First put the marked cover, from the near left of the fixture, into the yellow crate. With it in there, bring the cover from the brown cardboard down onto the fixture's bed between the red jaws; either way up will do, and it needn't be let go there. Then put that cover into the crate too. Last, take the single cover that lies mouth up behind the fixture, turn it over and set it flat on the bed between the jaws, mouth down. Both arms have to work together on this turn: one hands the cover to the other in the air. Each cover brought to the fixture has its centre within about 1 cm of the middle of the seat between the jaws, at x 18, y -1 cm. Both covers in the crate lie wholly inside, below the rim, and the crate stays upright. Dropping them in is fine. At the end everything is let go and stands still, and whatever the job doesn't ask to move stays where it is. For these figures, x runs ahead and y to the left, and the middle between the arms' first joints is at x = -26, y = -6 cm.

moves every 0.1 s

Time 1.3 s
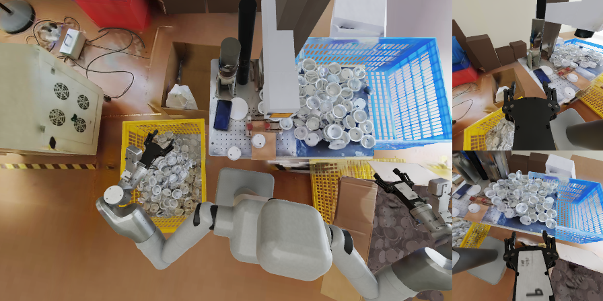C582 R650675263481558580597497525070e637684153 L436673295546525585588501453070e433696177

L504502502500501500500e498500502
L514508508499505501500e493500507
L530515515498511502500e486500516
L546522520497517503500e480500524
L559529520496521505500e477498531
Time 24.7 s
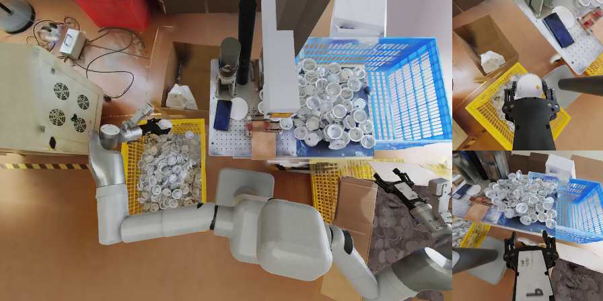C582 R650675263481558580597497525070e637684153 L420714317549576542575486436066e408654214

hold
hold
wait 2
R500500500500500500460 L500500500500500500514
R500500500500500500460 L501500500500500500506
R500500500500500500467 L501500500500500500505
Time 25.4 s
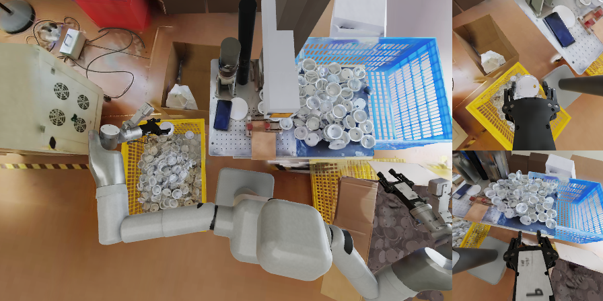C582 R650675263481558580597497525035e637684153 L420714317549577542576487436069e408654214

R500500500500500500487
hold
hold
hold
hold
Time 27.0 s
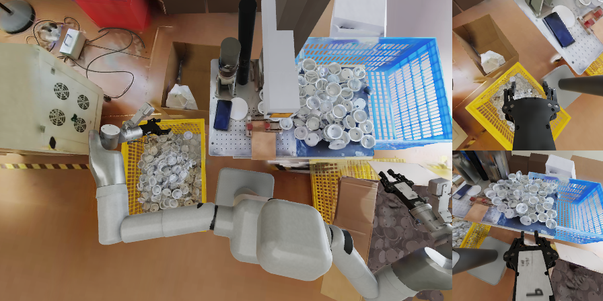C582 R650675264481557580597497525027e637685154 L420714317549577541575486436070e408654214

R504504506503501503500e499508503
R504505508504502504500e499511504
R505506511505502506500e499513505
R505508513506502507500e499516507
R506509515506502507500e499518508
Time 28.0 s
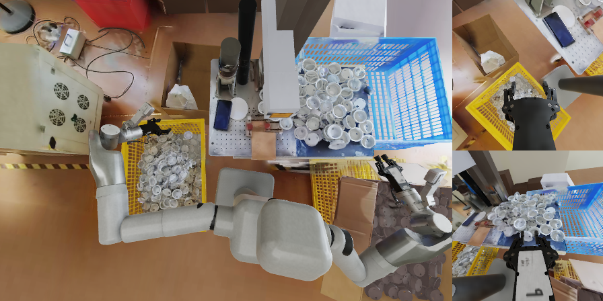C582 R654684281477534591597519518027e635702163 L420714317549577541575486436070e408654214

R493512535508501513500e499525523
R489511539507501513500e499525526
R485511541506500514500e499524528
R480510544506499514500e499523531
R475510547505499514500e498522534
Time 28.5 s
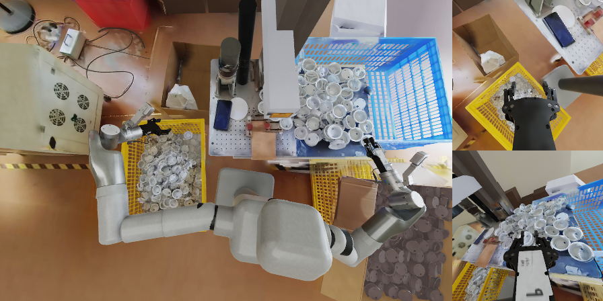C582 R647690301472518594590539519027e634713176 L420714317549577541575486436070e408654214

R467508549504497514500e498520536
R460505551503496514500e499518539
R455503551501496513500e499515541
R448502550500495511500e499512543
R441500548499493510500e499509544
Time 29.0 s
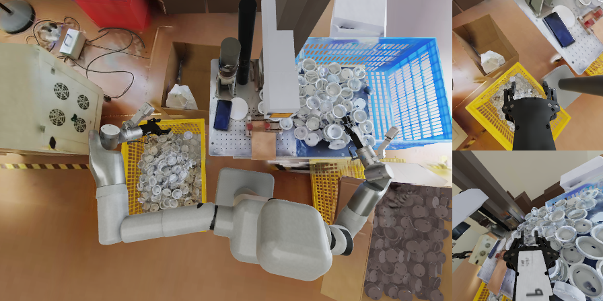C582 R626693326464510593578558524027e633721196 L420714317549577541575486436070e408654214

R435499545498492509500e498506546
R431498541496492506500e498503546
R426498536495491504500e498499546
R424498531495490502500e499495546
R423501525494490500500e498492545
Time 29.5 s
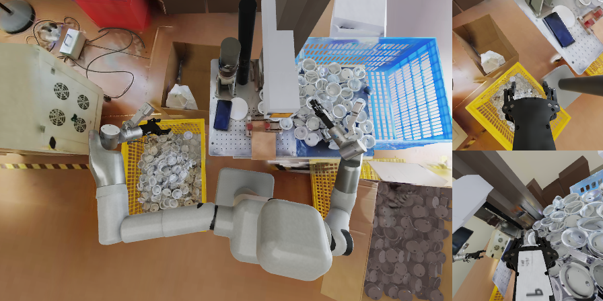C582 R590694344450515585569567528027e632721218 L420714317549577541575486436070e408654214

R425503518493491497500e498489544
R427505512492491494500e498486542
R431508507492492492500e498483541
R437511503493492490500e498481538
R443515498493493488500e497480535
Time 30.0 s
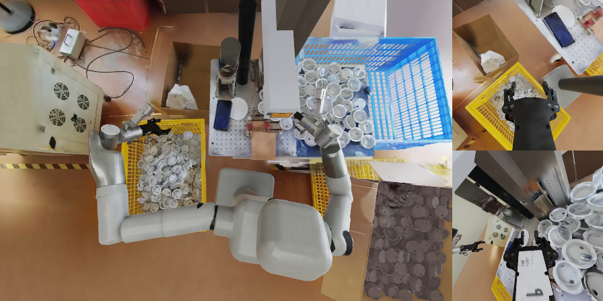C582 R557700347443534575573562528027e631714237 L420714317549577541575486436070e408654214

R452518496493494487500e497479533
R459519493494495486500e497478530
R468521493494496485500e498477527
R475521492495497485500e497477525
R483521493496498485500e497477522
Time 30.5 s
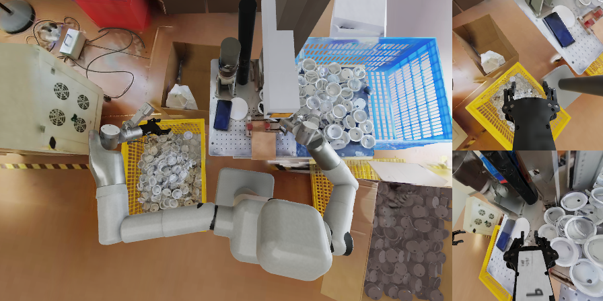C582 R540711343450556566585545527027e629703251 L420714317549577541575486436070e408654214

R489521493497499485500e498478519
R495519494497500485500e497480517
R498517495497500487500e497482514
R501513497498500489500e498484512
R503511498499500490500e499486509
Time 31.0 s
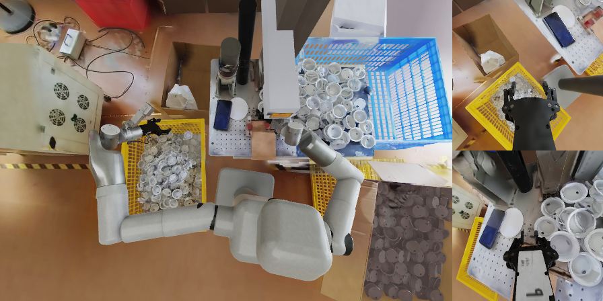C582 R539720341464569563593525526027e628694258 L420714317549577541575486436070e408654214

R503509498499501492500e499488507
R503507498499501494500e499492505
R502503499500500496500e499495503
Re500498501
hold
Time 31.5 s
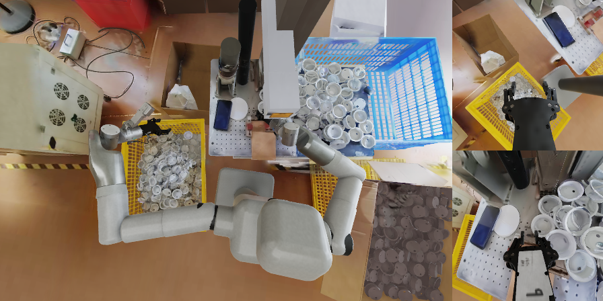C582 R540722340469571563595519525027e627691260 L420714317549577541575486436070e408654214

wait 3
R500504503500500497500
R500507505501500494500
R499507506501500494500
R499507506501499494500
R500507507501499493500e494489509
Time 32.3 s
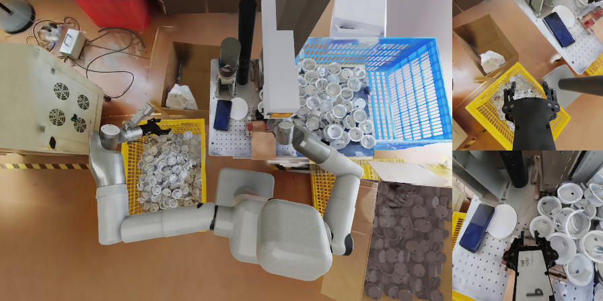C582 R540726342476573564596509526027e624690263 L420714317549577541575486436070e408654214

R500507507501500493500e493487510
R500506507501500494500
R499506506501500496500
R500506505500500497500
R500505504
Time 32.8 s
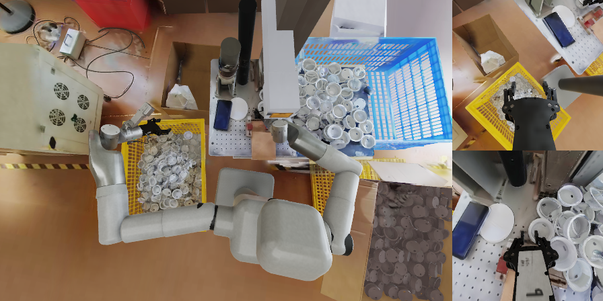C582 R540729345482574564597501526027e621687265 L420714317549577541575486436070e408654214

R500504504
R499504504e499492503
R498505503e500491503
R500503504
R499503503
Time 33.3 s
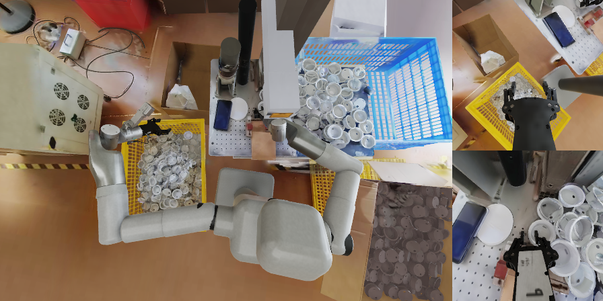C582 R539731347482575564597501526027e620685266 L420714317549577541575486436070e408654214

R499503503
R499502502
R499503502
R499503502
R499503501e500495502
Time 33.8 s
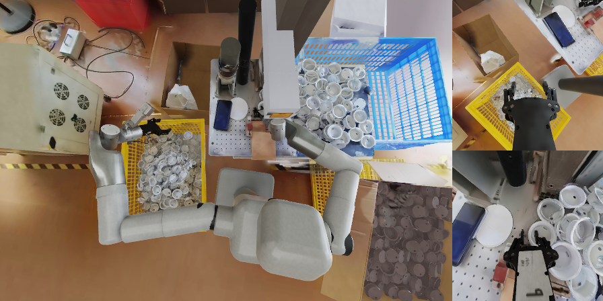C582 R539732348482575564597501526027e620685267 L420714317549577541575486436070e408654214

R499503502e500494502
R500502502
R500502502
R499502502
R499502503
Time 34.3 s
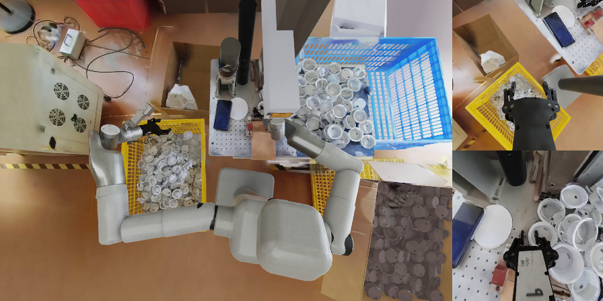C582 R539733348482575564597501526027e620684267 L420714317549577541575486436070e408654214

R499503502
R499503502
R499502501
hold
hold
hold
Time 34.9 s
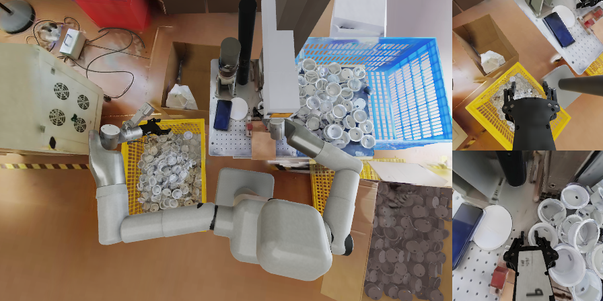C582 R539734349482575564597501526027e619684267 L420714317549577541575486436070e408654214

R500501500501500500473
R500501500501500500473
R500501499500500500484
R500500500500500500494
R501500500500500500494
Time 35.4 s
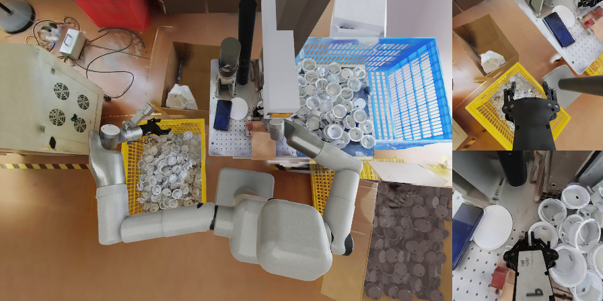C582 R538734349482574565596501526006e619684267 L420714317549577541575486436070e408654214

R501500500500500499495
R494490502501500500494
R487480504
R486471505508500502495
R491469504514500503494
R495475500514500503494
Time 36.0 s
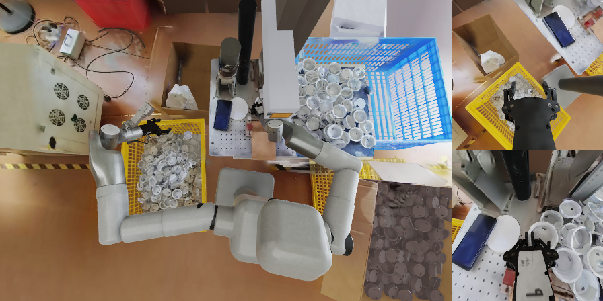C582 R534723351480565574597500526006e618683268 L420714317549577541575486436070e408654214

R496480499511500503494
R498490498506500501494
R500497499
hold
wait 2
R494501496499500504495e500504499
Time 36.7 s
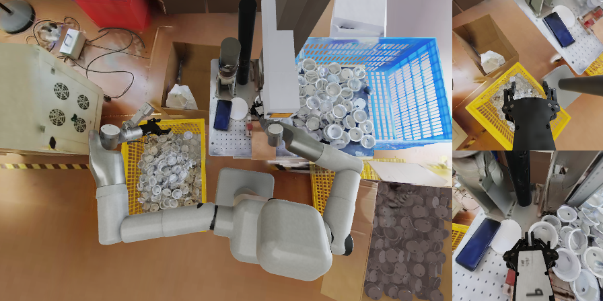C582 R533719350479559578597501526006e619685267 L420714317549577541575486436070e408654214

R477502486494499514495e498515496
R456501473488499527495e494529492
R443493464484500539495e490541487
R441482460480502547495e488550480
R452469464478506553495e485555472
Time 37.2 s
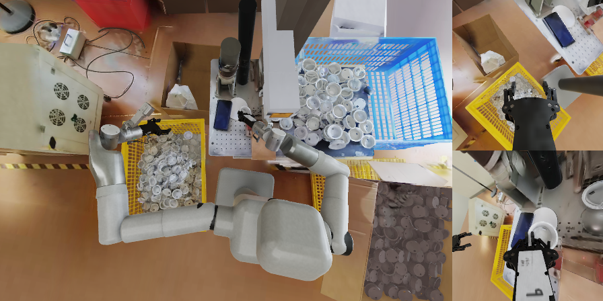C582 R510715335444554563577562515006e616701260 L420714317549577541575486436070e408654214

R469459474476511555495e483556465
R493458487475514553495e481554459
R515462500476517550495e481548455
R533473508478519544495e483540454
R541485510481518536495e485531458
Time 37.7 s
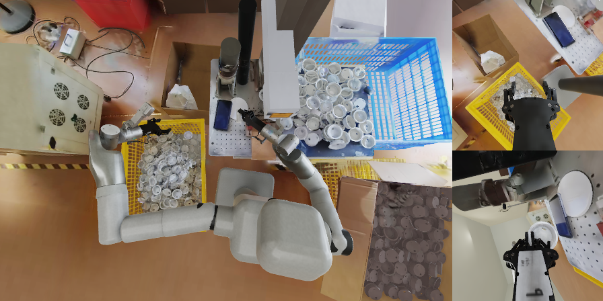C582 R513697332428523566501595468006e608723242 L420714317549577541575486436070e408654214

R538494509486515526495e488522466
R526499506491509515495e493513479
R511500502496503507495e497505491
R503498501
hold
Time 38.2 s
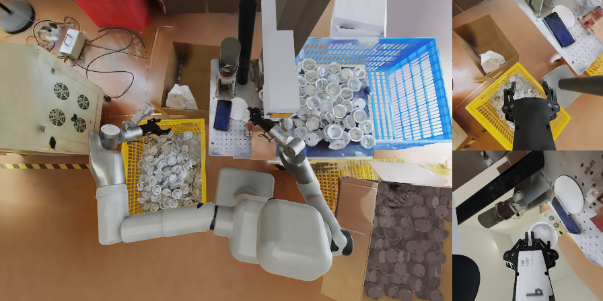C582 R521697334432517571480589459006e605729233 L420714317549577541575486436070e408654215

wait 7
L507500502500501499500e500500503
L526502507501505495500e499501510
L554505513501511488500e498504521
L580508514501515482500e498509531
L598508511501516477500e500515535
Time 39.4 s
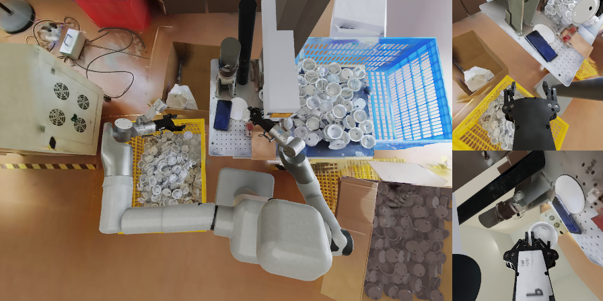C582 R521696334432517571479589459006e605729233 L444715323569563535561475425070e408657223

L609506505500515471500e501522537
L612501498497513466500e504530537
L605496492495509463500e506536533
L592488492494504461500e508541526
L573488492491499461500e510547516
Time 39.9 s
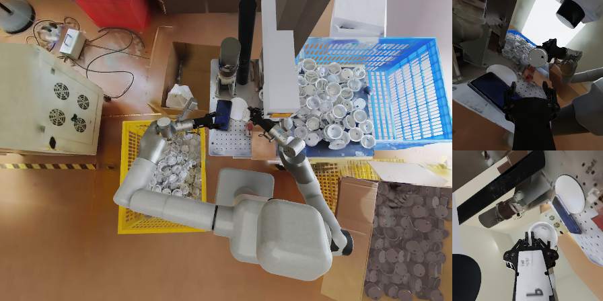C582 R521696334432517571479589459006e605729233 L494709324597508524524445420070e410672238

L554489494488495463500e511547507
L535490499488492467500e511542500
L520493502489491473500e510536496
L510497503490492481500e508527494
L505499502494495489500e505516495
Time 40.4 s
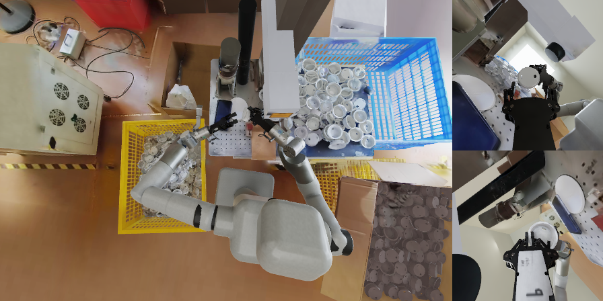C582 R521696334432517571479589459006e605729233 L507705326587468538503426433070e414690239

L502500501498498495500e503507498
hold
hold
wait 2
L504499501
L507498502
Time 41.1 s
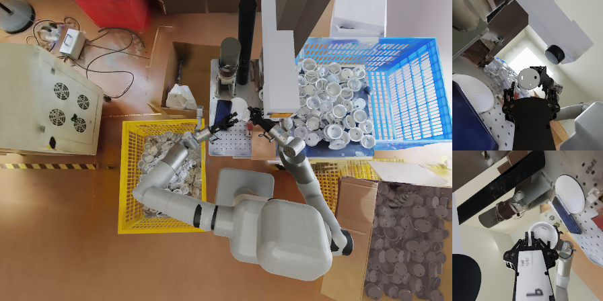C582 R521696334432517571479589459006e605729233 L508705326585466540502425434070e415692238

L510497502
L510497502
L509497501
L508498501
L508498501
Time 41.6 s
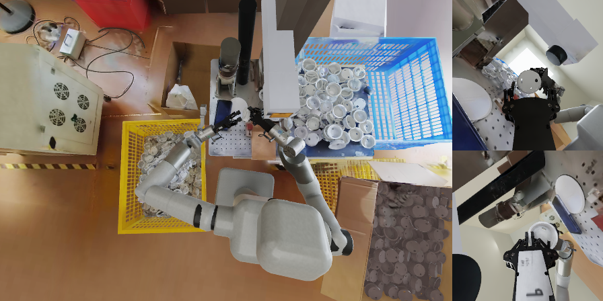C582 R521696334432517571479589459006e605729233 L512703328585466540502425433070e416694240

L507498501
L506498501
L506498501
L506498500
L505498500
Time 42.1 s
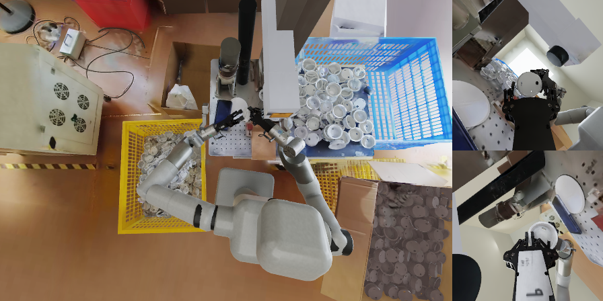C582 R521696334432517571479589459006e605729233 L514702329585466540502425433070e417695241

L505499500
L504499500
L504499500
L504499500
L505499500
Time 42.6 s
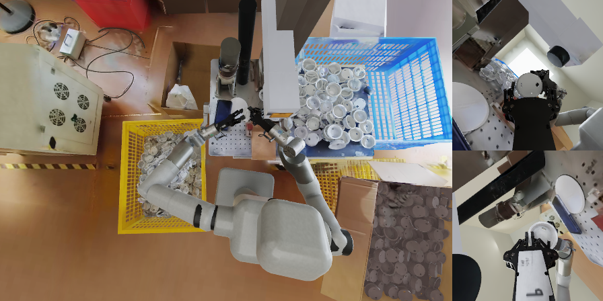C582 R521696334432517571479589459006e605729233 L516702329585466540502425433070e418696241

L505499500
L505498500
L505498500
L505499500
L504499500
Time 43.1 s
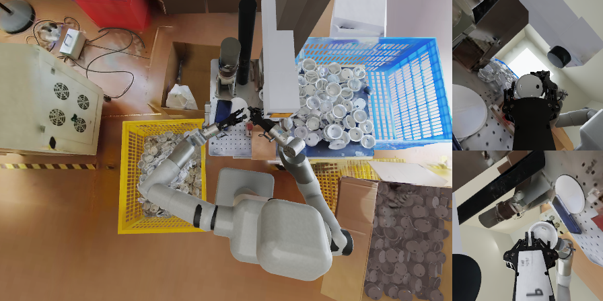C582 R521696334432517571479589459006e605729233 L517701330585466540502425433070e418696242

L503500500
hold
hold
hold
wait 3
L500500500500500500483
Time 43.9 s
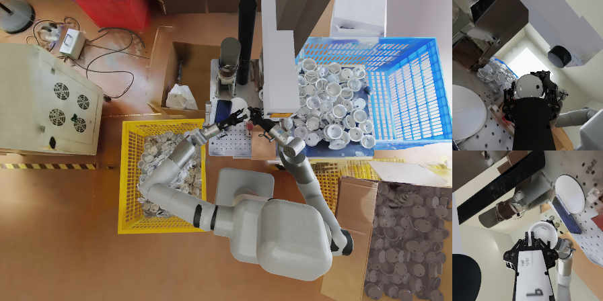C582 R521696334432517571479589459006e605729233 L518701330585466540501425433068e419697242

L500500500500500500483
L500500500500500500488
L500500500500500500489
L500500500500500500489
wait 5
R500500500500500500517
R500500500500500500517
R500501500500500500514
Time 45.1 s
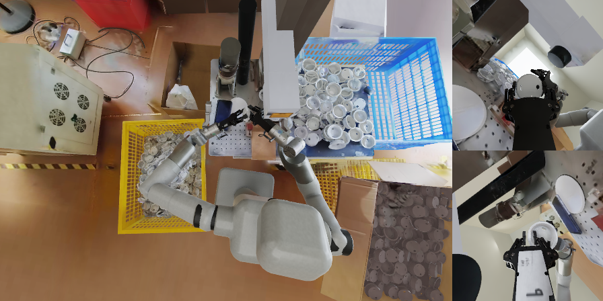C582 R521696334432517571479589459020e605729233 L518701330585466540501425433065e419697242

hold
hold
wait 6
R511504502501502495500e507498500
R541512506501507483500e523493500
R577515509502513471500e541485500
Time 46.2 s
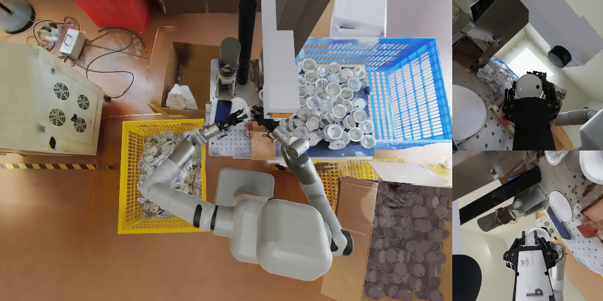C582 R532701336440527575492591460022e611727233 L518701330585466540501425433065e419697242

R600506510503518467500e551479499
R598497505502519470500e547477497
R569491501502513480500e532482498
R529492500502505492500e514491499
R507497500
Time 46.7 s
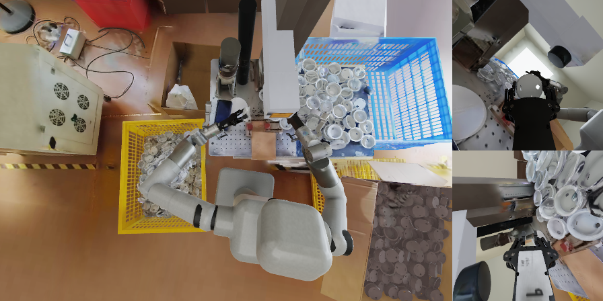C582 R565701338469541586516591462022e627720232 L518701330585466540501425433065e419697242

hold
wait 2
L504500497500502501490e500499501
L517499490501506505490e501498506
L532498481504511510490e502495512
L544497472507516514490e504493519
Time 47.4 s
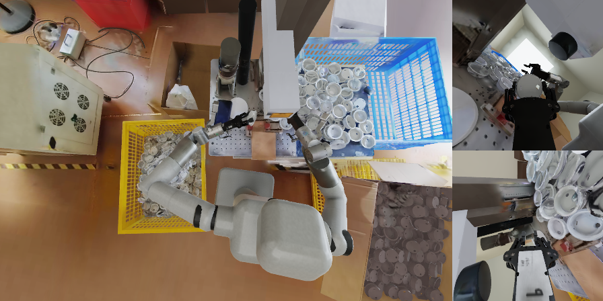C582 R565700338469541586516591463022e627719232 L527702325593475529502427431065e419695246

L549501465510518519490e505490523
L548506461513519524490e506486526
L541513461516519527490e506482527
L530520468519517530490e506478527
L517524477522513532490e506475525
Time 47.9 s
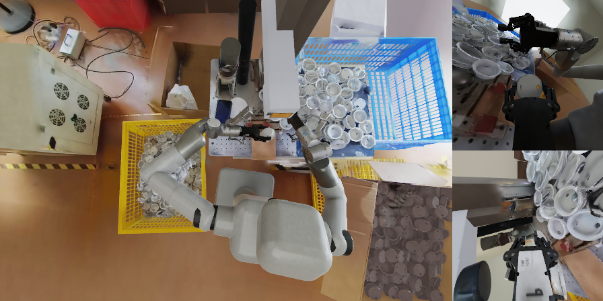C582 R565700338469541586516591463022e627719232 L547712307598522498510450414065e422687258

L505524489524510531490e505473522
L495521500525507529490e504473519
L489516510524504526490e504474515
L487509514520503521490e503477511
L488504514516502515490e502483508
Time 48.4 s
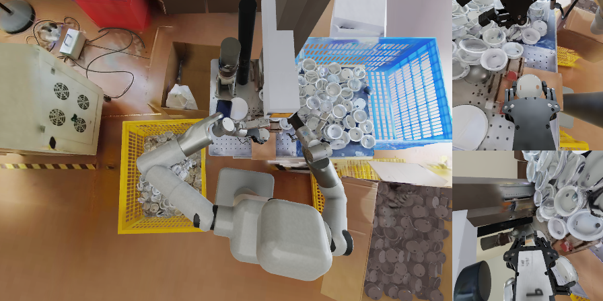C582 R565700338469541586516591463022e627719232 L543722310577564507516492402065e424676265

L492501510510501509490e501489504
L497499503504500503490e500495501
hold
hold
hold
